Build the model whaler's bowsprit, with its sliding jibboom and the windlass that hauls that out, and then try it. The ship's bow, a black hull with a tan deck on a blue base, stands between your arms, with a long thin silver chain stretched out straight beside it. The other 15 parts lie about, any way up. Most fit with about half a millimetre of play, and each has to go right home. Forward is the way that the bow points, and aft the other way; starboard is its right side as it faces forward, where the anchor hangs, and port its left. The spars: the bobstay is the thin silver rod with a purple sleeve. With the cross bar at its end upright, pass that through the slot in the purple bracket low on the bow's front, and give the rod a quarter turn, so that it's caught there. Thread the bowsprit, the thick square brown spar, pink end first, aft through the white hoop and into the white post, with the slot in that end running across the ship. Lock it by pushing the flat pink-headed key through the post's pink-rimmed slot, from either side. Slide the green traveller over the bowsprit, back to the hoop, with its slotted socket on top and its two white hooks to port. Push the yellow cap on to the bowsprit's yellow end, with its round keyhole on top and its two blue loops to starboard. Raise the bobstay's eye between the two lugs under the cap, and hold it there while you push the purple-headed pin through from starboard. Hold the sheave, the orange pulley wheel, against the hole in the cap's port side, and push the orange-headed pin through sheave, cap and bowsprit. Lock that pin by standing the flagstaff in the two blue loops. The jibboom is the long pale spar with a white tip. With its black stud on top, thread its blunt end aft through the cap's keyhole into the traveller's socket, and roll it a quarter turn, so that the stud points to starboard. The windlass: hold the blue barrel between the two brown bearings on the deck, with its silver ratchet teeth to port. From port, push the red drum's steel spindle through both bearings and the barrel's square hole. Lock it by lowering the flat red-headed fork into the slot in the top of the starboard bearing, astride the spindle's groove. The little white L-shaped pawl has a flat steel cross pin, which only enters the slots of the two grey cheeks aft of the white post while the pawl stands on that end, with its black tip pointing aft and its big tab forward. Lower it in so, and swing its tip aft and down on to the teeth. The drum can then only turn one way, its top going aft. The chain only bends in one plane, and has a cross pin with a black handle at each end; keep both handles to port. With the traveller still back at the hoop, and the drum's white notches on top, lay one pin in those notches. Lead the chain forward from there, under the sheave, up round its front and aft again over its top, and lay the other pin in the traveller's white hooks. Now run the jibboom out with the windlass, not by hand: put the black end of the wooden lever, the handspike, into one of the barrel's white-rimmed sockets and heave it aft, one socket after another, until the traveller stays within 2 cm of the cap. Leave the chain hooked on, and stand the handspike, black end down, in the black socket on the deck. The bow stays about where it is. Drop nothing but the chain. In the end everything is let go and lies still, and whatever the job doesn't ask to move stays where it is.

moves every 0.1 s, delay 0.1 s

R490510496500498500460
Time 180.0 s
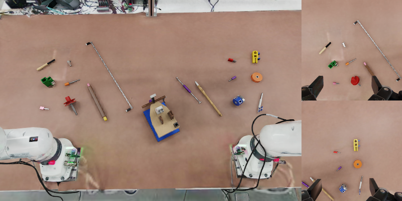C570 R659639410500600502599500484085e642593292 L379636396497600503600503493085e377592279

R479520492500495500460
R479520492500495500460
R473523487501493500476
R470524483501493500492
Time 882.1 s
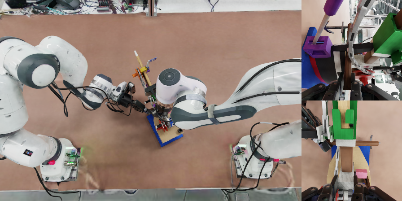C570 R517721309500600492587504549029e617595287 L500736315590507457506400497013e404620321

R490496524 L486492525
R490496524 L486493525
R490496524 L486494525497501499490
R490497523 L486495524497501499490
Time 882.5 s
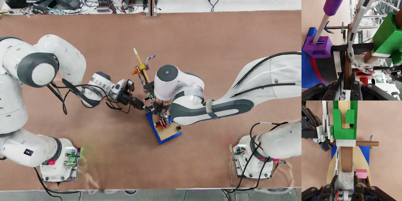C570 R515721312500600491587504549029e616596291 L498736319590507456506400496013e403620321

R491498522 L487496523497501499490
R492498520 L488497521497501498490
R492499519 L488498520497501498490
R492500519 L488499520497501498490
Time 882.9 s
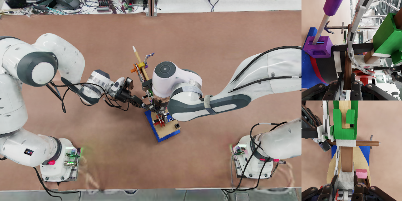C570 R514721315500600491587504549029e615597294 L497736322590508456507400496013e402620322

R493500519 L489499520497501498490
R494500518 L490499518497501498490
R495500516 L491499517496501498490
R496500514 L492499515496501498490
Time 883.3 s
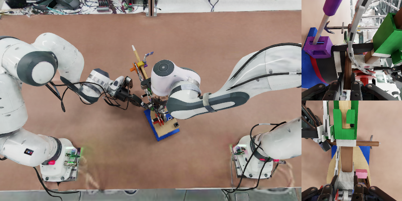C570 R513721316501600491587504549029e615598296 L496736323589508456507400495013e401620322

R497500514 L492499514496501498490
R497500513 L493499514496501498490
R497500513 L493499513496501498490
R498500511 L493499512496501498490
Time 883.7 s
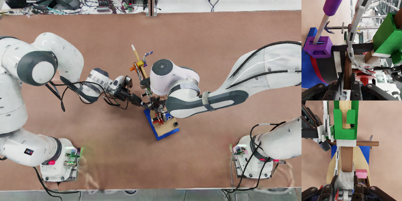C570 R512721318502600491587503549029e614599298 L495736324590508456507400495013e401621322

R499500509 L494499510496501498490
R500500508 L495498508496502498490
R500500506 L496498507496502498490
R501500505 L496499506496502498490
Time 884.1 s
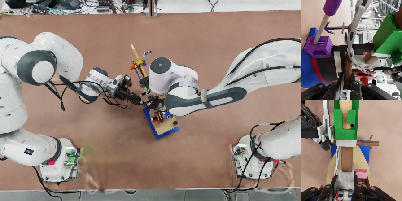C570 R511721319502600491587503549029e614599300 L494736326590508457507400496013e401621323

R501500504 L497499505497502498490
R501500502 L497499503497502498490
L497499502497501498490
L497499501
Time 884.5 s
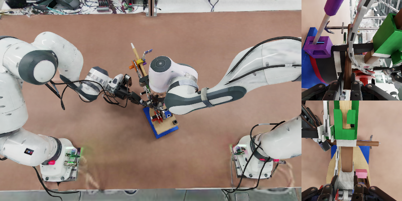C570 R511721320502600491587503549029e614599300 L494736327590507456506400497013e401622323

L497499501
L497500501
L497500501
L497500501
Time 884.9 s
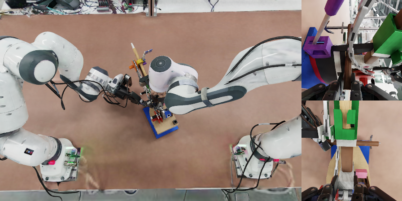C570 R511721320502600491587503549029e614599300 L494736327590506456506400497013e401622324

L497500501
L497500501
L497500501
L497500501
R502500498 L498499499
R502500497 L498499498
R502500496 L498499496
R503499494 L499499495
R503499493 L499498493
R503499492 L499498492
R504499490 L499498491
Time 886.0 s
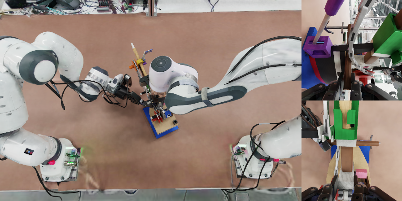C570 R511721320501600491587503549029e614599301 L494736327590506456506400497013e401622324

R504498489 L500498489499500499490
R504499488 L500498488
R505499486501499500490 L500498486
R505499485 L501499485499499499490
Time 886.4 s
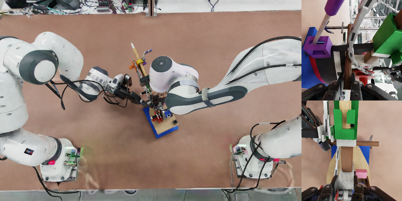C570 R511721320500600492587504549029e614599300 L494736327590506456506400497013e401622324

R505499484 L501499484
R506500483 L502499483
R507500483 L502499483
R507500483 L503499484
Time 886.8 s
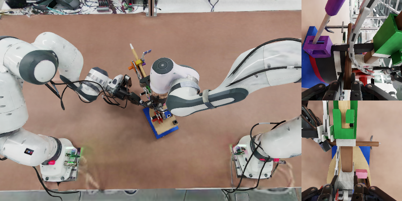C570 R511721319499600493587504550029e615599299 L494736326590506456506400498013e401622324

R507500484 L503499485
R507500484 L503499486
R507500485 L503499486
R507500485 L503499486
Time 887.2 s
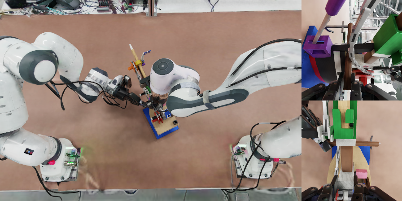C570 R511721319499600493587504550029e615599299 L494736325590506456505400499013e401622324

R507500485 L503499487
R507500487 L503499489
R506500488 L502499491
R505500490 L502499493
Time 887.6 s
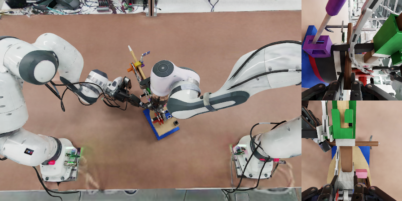C570 R512721317500600494586504551029e615598298 L494736323591504458504400499013e401622324

R505500492 L501499496
R504500494 L501499497
R504500495 L500499498
R503500496
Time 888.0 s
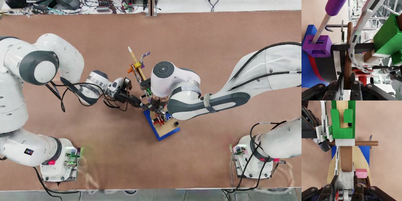C570 R512721316500600493586504551028e615598297 L495736322590504457504400499013e401622323

R503500496
R503500496
R503500496
R503500496
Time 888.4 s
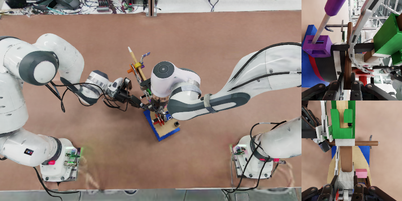C570 R512721316500600493586504551028e615598297 L495736322590505457505400498013e401621323

R503500497
R503500497
R502500497
R502500498 L499499502
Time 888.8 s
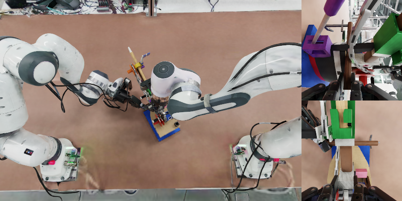C570 R512721316500600493586504551028e615598297 L495736321590505457505400498013e402621323

R502500498 L499499502
R502500498 L499499502
R502500498 L499499502
R502500498 L499499502
R502500498 L499499502
R502500498 L499499502
R502500498 L499499502
R502500498 L499499502
R502500498 L499499502
R502500498499501498516 L499499502499499500522
R502500498499501498516 L499499502499499500522
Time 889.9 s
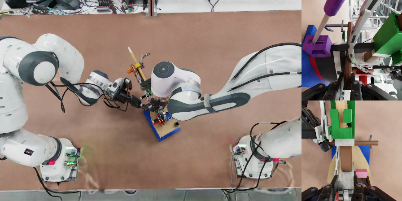C570 R512721316500600493586504551028e615598296 L495736321590505457505400498013e402621323

R502500498499501498516 L499499502499499500522
R500499499500500499509 L499504502500499501512
R495500501 L498510502
R494502502 L499510502
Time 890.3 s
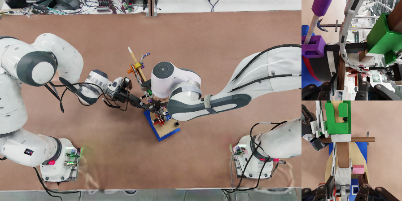C570 R514720315503600492586501550044e615597295 L495733321590504457503400498035e401620322

R495503502 L499510502
R495503503 L500510500
R495503503 L501509498
R494503502 L503509497
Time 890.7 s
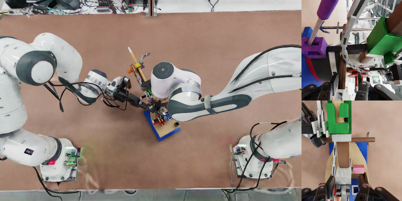C570 R514720315503600493586501550044e615597295 L494733323591504458503400498035e400620322

R494503501 L503509498
R495503500 L504507498
R496503500 L504506498
R497502500 L504505498
